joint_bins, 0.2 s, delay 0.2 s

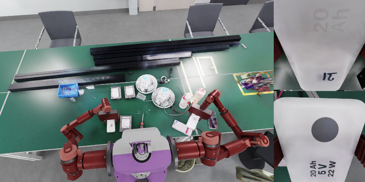R joints 136 -18 -117 -114 91 116 71, 288 -491 100, -7 4 -100, -58 -82 1, 74. L joints 40 68 -28 -104 -70 112 -73, 338 233 19, -26 1 -97, 0 -100 -1, 92. Camera -98 21 1300, 50 -3 -87, -9 -100 -1

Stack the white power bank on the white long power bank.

139 93 121 125 120 141 178 91 112 138 129 125 124 138 138 255
